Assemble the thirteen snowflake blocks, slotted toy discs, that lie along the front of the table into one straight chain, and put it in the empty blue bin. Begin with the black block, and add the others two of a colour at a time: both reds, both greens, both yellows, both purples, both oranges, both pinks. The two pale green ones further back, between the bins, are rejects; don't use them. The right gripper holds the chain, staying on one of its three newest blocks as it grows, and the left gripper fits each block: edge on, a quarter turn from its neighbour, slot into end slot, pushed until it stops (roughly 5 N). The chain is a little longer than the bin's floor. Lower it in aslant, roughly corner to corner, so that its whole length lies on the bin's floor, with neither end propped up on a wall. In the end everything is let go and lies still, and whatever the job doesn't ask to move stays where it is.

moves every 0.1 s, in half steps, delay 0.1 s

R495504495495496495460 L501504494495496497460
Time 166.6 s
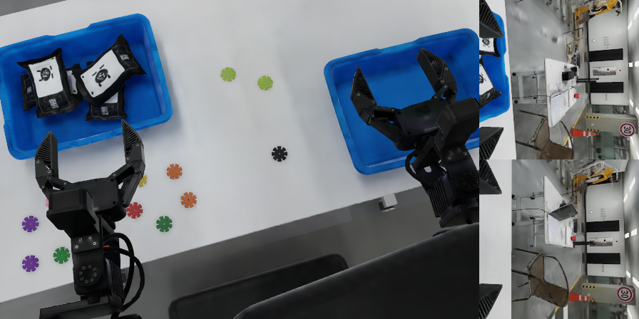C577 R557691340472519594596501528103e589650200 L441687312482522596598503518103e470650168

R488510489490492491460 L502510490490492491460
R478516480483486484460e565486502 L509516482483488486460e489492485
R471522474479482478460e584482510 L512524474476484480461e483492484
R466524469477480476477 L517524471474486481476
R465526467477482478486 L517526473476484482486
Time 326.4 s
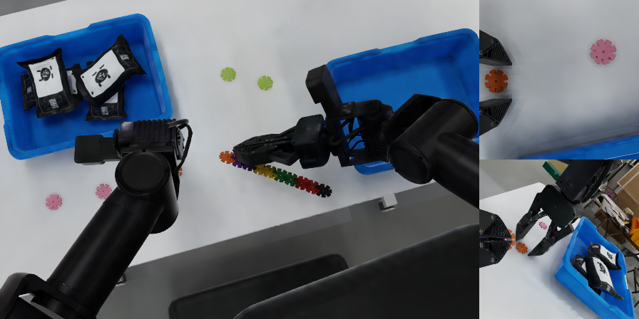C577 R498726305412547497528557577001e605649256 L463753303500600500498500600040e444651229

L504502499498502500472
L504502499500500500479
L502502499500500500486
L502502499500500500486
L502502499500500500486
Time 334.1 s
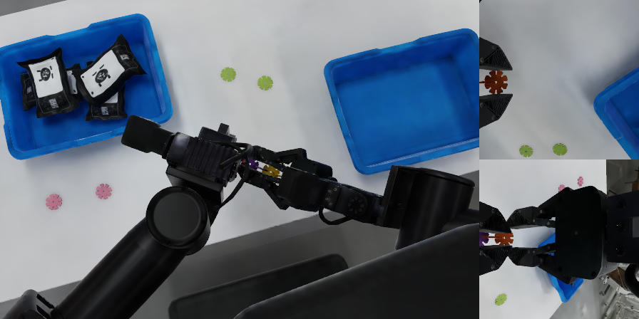C577 R500721301428555542533473591015e617645244 L492730307510596525534474590030e440653219

R503506497 L488498507
R505506497 L488498505
R505504497 L488498505
R502504499 L491498504
L493498504
L495500503
hold
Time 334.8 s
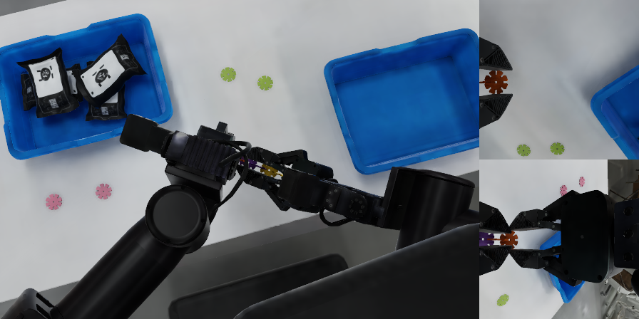C577 R500721301428555542533473591015e616646244 L491729307509596525533473591030e440653220

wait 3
R488504507
R474510512502500500500
R474514514
R481516512
R492512508
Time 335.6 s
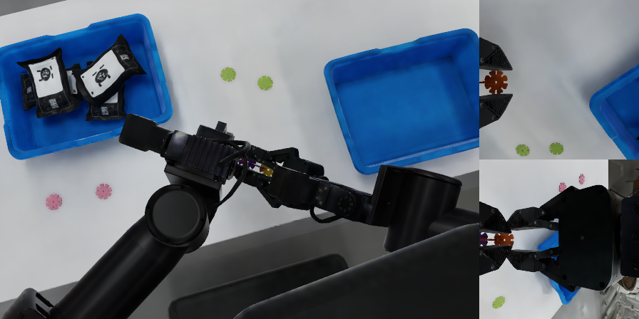C577 R496724303428555543533473590015e613648244 L491729307509596525533474591030e440653220

R495508503
R498504501500500500485
R498500500500500500485
R498498501500500500490
hold
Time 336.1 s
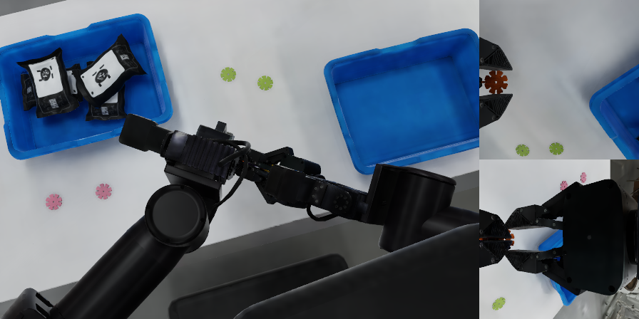C577 R496725304428555543533473590001e611648245 L491729307509596525533474591030e440653220

hold
hold
L500500500500500500514
L500500500500500500514
L500500498500500500512
L500500498500500500505
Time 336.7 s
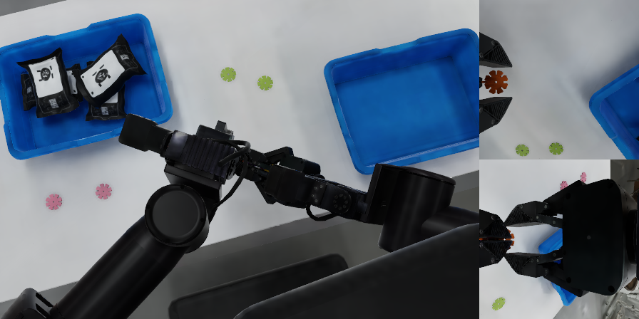C577 R496725304428555543533473590001e611648245 L490729307509596525533474591042e440653220

hold
hold
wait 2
L482494498498498500500
L462488497496496499500
R502500500495500503499 L437490495493492502500
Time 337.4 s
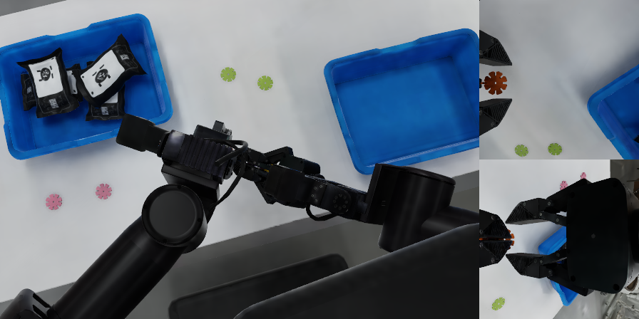C577 R496725304428555543533473590001e611648245 L487728307509597524531475592043e438652219

R502500500491500504499 L429496489491490504500
R505500505491500504499 L434498490491490502500
R505502503485500504499 L433502490493490502500
R505502505478500507499 L430506485493490502500
R506502508480500507499 L434508482491492502500e463482493
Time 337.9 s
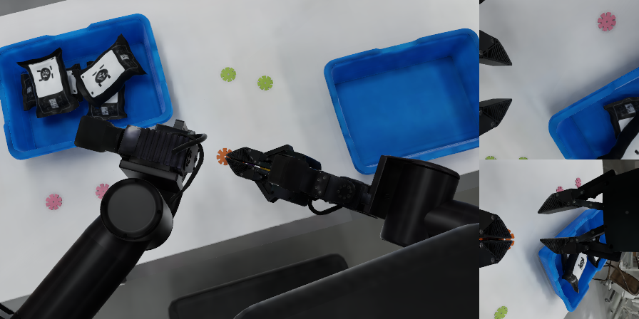C577 R495726303425557535533487593001e611648246 L470728304505598518523482596043e431649217

R508502510480502507499 L434510482491492502500e464480495
R507500506478500507499 L429512489493492502500
R504500507480500507499 L431512487495492503500
R506500510480502507499 L432516485495492503500
R504502507477502509499 L432522481491492502500
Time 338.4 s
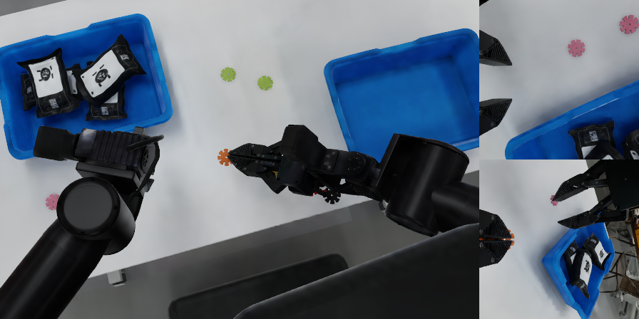C577 R497726304421557523534509594001e611648248 L453732300503599511516489598043e423645215

R504500507480500507499 L434522482491492502500
R504500507480500507499 L436524484493492502500
R504500507478500507499 L436530484493492502500
R504500507480502507499 L440530483491492502500
R504500509482502508499 L448532487491492502500
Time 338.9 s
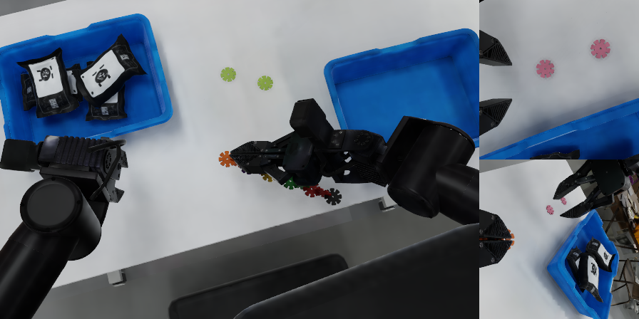C577 R497726304417555512532529590001e610648251 L438739295501600504510496599043e421643214

R503500505482500506499 L456532493496492501500
R504500507485500504499 L466532494496494501500
R502498507488500505499 L477526494496496501500
R503500505491502504499 L486518499
R501500504491502504499 L494518501
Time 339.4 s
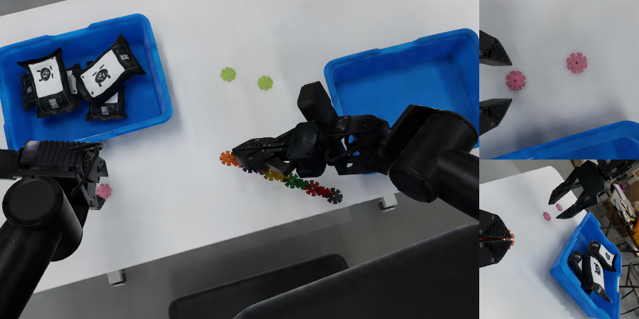C577 R498726305415553506531541586001e608648253 L430746293499600501506499600043e421643216

R501498504488500505499 L498518500
R503500505488500505499 L500516500
R502500507491500504499 L502516500
R501500504489500503499 L502514500
R501498504489502503499 L502514500
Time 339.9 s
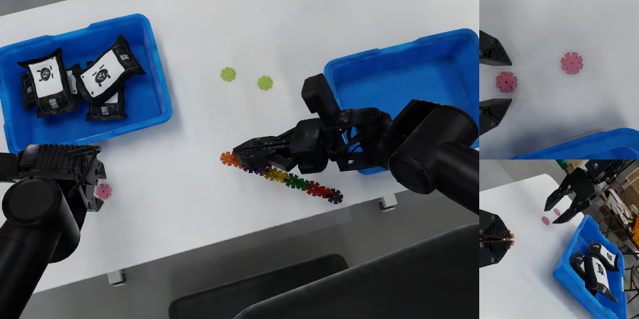C577 R498726305414550500529549582001e606648254 L429749293499600501506499600043e422643216

R501498504493502502499 L501510502
R501498502491500504499 L504504501
R501498502486500505499 L506500501
R502500507491502504499 L506500501
R501498506 L504500501
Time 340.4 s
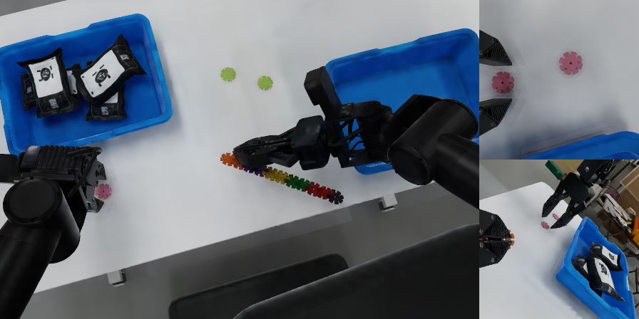C577 R498727305412548497528556578001e605649256 L429750293499600501506499600043e422644217

L504500501
L504500501
hold
hold
hold
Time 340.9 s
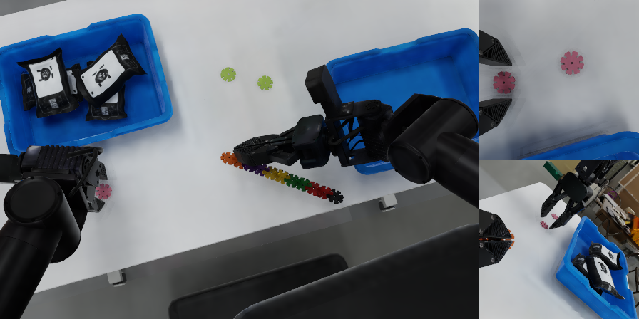C577 R498726305412548497528557578001e605649256 L429750293500600501506499600043e422644217

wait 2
L498508501498504500500
L493516502496508499500
L491516504
L495510505
L500506502
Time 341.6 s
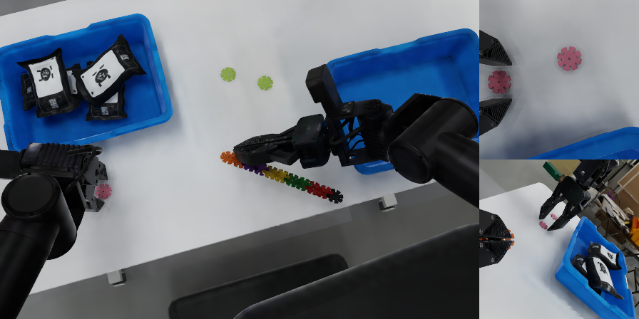C577 R498726305412547497528557577001e605649256 L429753294500600499509501600043e423644220

L500504500
L498502500502500500473
L498502500502500500473
L497502497500500500479
L495502495498500501486
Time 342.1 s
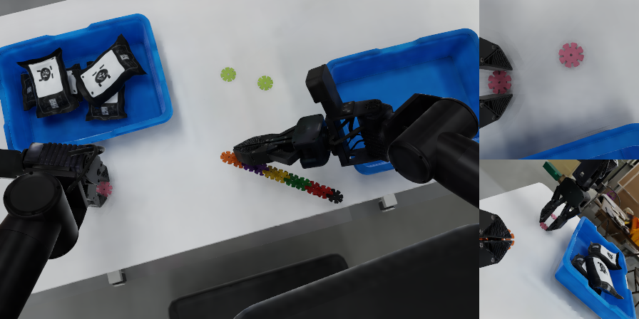C577 R498726305412547497528557577001e605649256 L429753294501600500510500600031e423644220

L495502495500500502486
L497502497500500500486
L502480499
L506460499
L520444511513502497490
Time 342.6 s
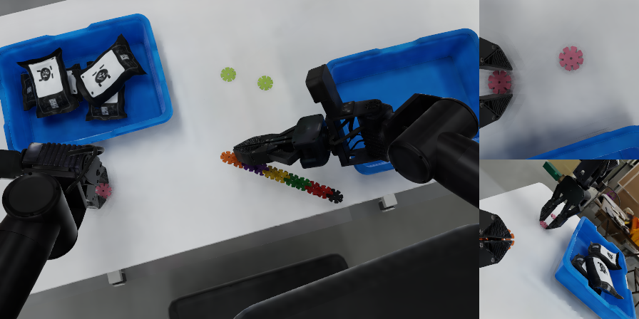C577 R498726305412547497528557577001e605649256 L430750294501600499510501600031e422643217

L533440518526506494490
L546450513532508494490
L552458513535508492490
L563468511533508492490
L563474513532508494490e510508449
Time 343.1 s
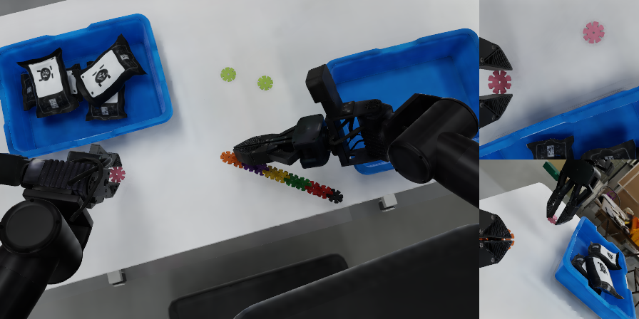C577 R498726305412547497528557577001e605649256 L443736301508595531516468593031e418642205

L546486507520506495490e512510466
L550492504518504492490
L561484519529506493490
L555488509522506495490
L558494506520506495490
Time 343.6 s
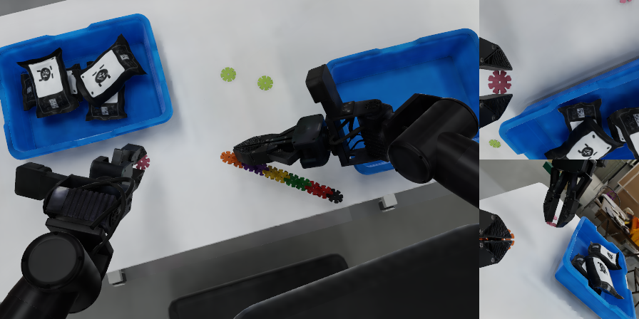C577 R498726305412547497528557577001e605649256 L454733304514587548518450585031e420643198

L566490518527506492490
L558496508520506493490
L556498505522506493490
L559496510526506494490
L553504501518506494490
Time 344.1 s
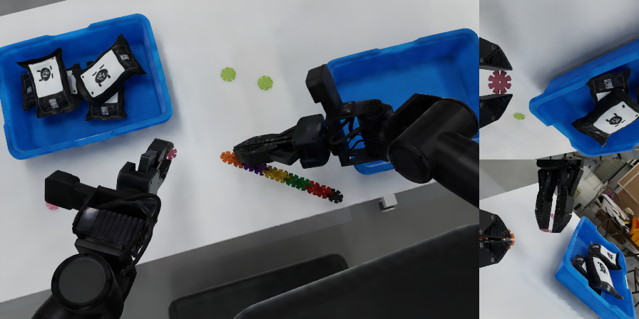C577 R498726305412547497528557577001e605649256 L468730309521572567519430569031e425646194

L543504500518506494490
L536500505520504495490e526514486
L537504499515504496490e528514486
L529502499514502495490
L521502499507502498490
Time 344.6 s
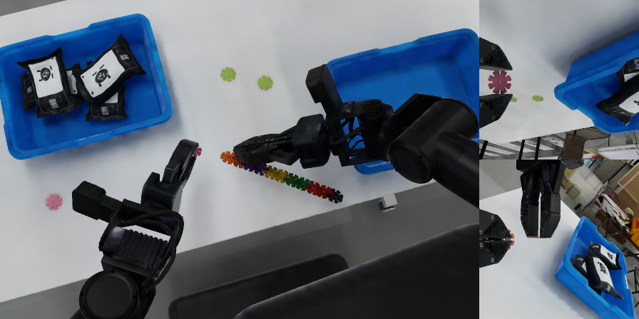C577 R498726306412547497528557577001e605649256 L478730310527559576518419556031e430649192

L519504496
L519500498
L518498500502500500490
L517498498
L519500498
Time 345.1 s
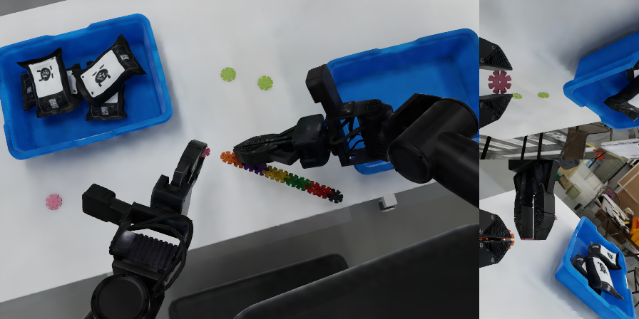C577 R498726306412547497528557577001e605649256 L481730309527558577519419555031e432650192

L513500499502500499490
L506498501
hold
hold
hold
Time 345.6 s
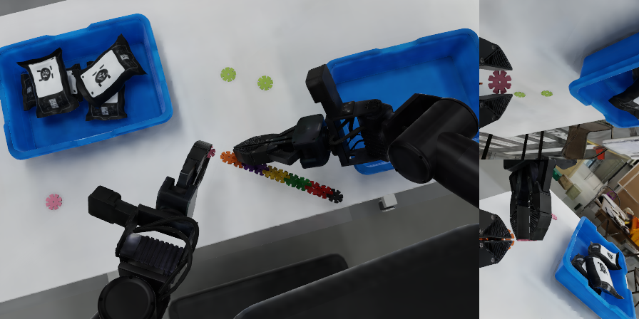C577 R498726306412547497528557577001e605649256 L483730309527558577519418555031e433650191

L504498499
L509496498498502501490
L513496497
L513494499
L513496499
L515498497
L513498497
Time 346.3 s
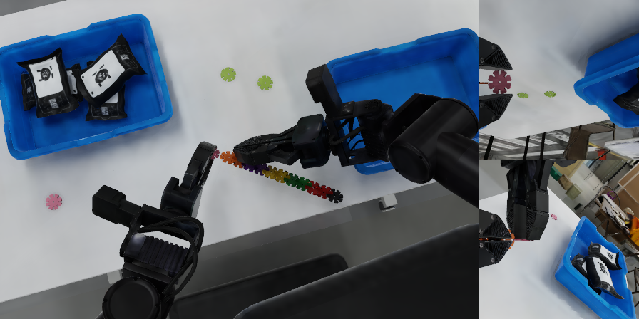C577 R498726306412547497528557577001e605649256 L485729308528558576519419555031e434651191

L511498497
L509498498
L511500498
L511498498
L511500497
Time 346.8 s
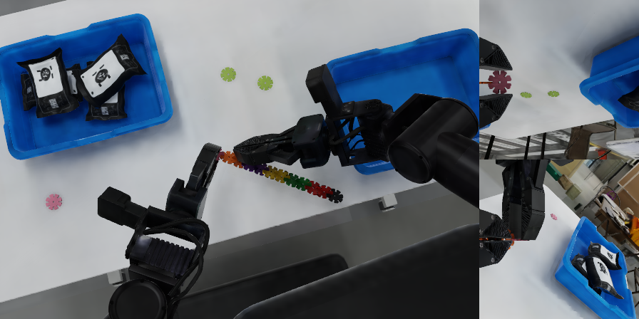C577 R498726306412547497528557577001e605649256 L487729307527558576519419555031e435651191

L514500495
L518500494
L516502494
L514502495
L512500495
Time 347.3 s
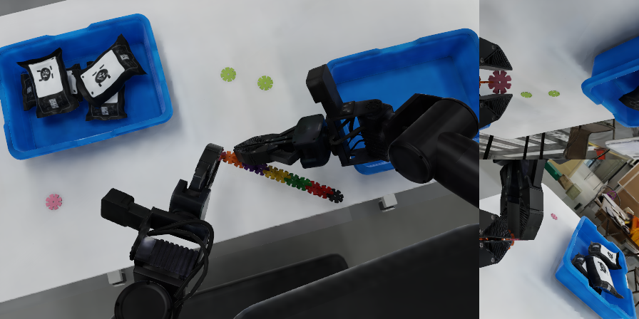C577 R499726306412547497528557577001e605649256 L488729307527558577519419555031e436652191

L512500495
L509500496
L509500496
L509500496
L507500496
L507500498
L507500498
L506500499
R500498500500500500515 L502500500
R500498500500500500515 L498500501
R502488507500500500512 L495500503
R508480516500500498505 L486498507
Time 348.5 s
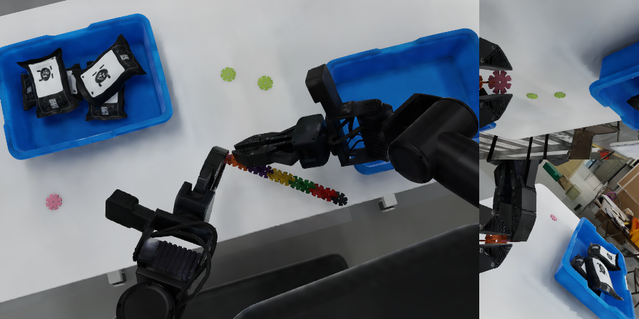C577 R498725305412547496527557577014e606648256 L490730306529559576519419555031e436652191

R512474517514500493500 L482498508490498506490
R514474512527500490500 L477498511481498510490
R515484489533498490500 L474486522479498511490
R518496478534498488500 L472486524479498511490
R514502468532500487500 L480484524479498511490
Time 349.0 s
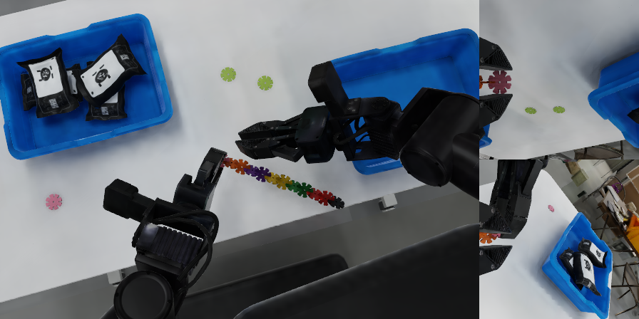C577 R501719308416553509531535588015e612646253 L489731305525573563525432569031e436652195

R508504469532500487500 L489488520477498511490
R506504468532498487500 L499484520477498511490
R507504471532498487500 L500486518477498511490
R506504475532498487500 L504484519479498509490
R504506476532498487500 L504488519477498511490
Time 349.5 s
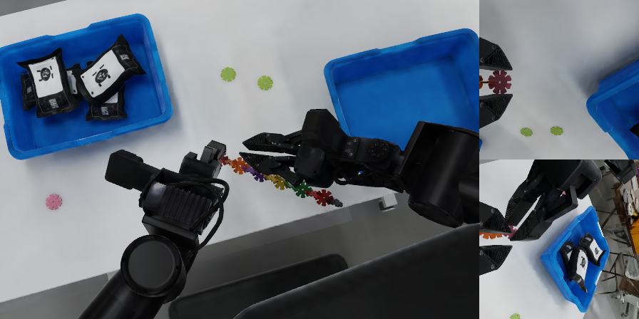C577 R502719304422557527534502594015e618644247 L489731305517589543530454583031e438654204

R498508481525500490500 L504490517481498510490
R494512484521500491500 L506488518488498507490
R491512487518500492500 L505492512488498505490
R493510488512500495500 L503494511491498504490
R497510489512500493500 L499494512491498504490
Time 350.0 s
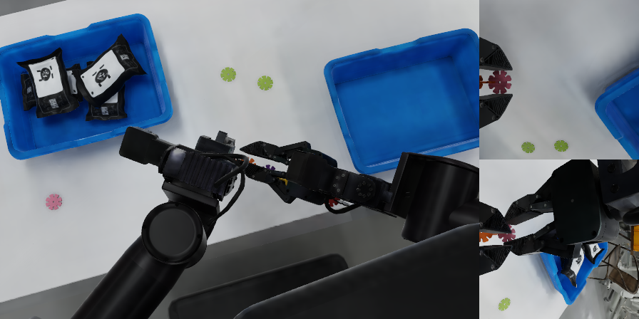C577 R500720302426555538533481592015e618644245 L493730306512595529533469589031e443655213

R498510493516500492500 L496496509488498505490
R497508489509498496500 L493494513495498505490
R500508492 L493494513
R505506497 L490498508
R503504497 L490498508
